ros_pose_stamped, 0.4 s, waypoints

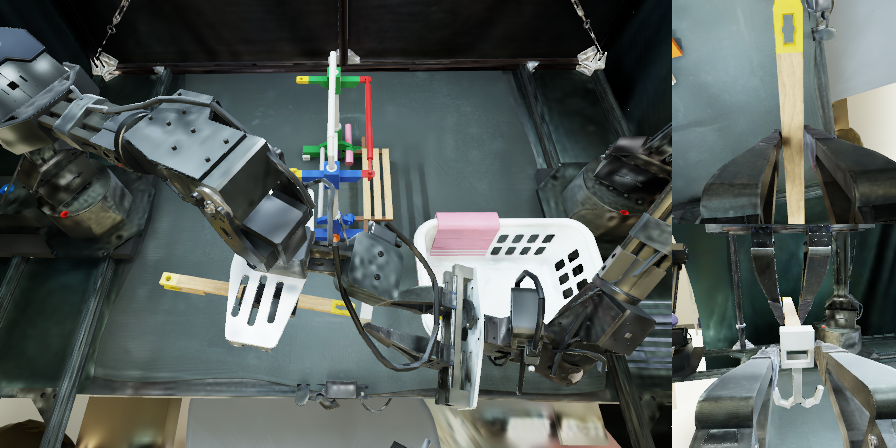R -268 -35 247, 16 96 25, 99 -16 1, 22. L -250 68 253, -1 0 -100, -99 17 1, 13. Camera -399 -5 674, 50 2 -87, 1 -100 -2
right_pose: {position: {x: -0.2681, y: -0.0348, z: 0.2468}, orientation: {x: -0.465, y: -0.399, z: -0.604, w: 0.510}}
right_gripper: {position: 0.0216}
left_pose: {position: {x: -0.2503, y: 0.0685, z: 0.2530}, orientation: {x: 0.646, y: -0.763, z: -0.001, w: 0.004}}
left_gripper: {position: 0.0126}

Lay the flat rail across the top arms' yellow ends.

right_pose: {position: {x: -0.2665, y: -0.0271, z: 0.2480}, orientation: {x: -0.465, y: -0.398, z: -0.603, w: 0.512}}
right_gripper: {position: 0.0000}
left_gripper: {position: 0.0000}
